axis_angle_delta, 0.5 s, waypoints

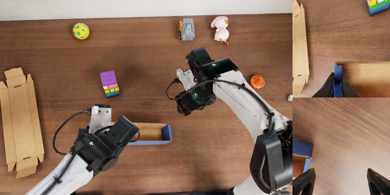R 306 -121 106, -2 19 -98, 43 -88 -18, 67. L 224 190 153, 55 37 -75, 6 -91 -41, 8. Camera 33 30 896, 37 -1 -93, -3 -100 0

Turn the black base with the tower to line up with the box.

right position: 6.8 7.6 -1.1; rotation: 0.55 -0.21 0.81 37.9; gripper: 6.8
left position: 5.2 4.8 8.0; rotation: 0.93 0.03 -0.37 22.6; gripper: 0.0
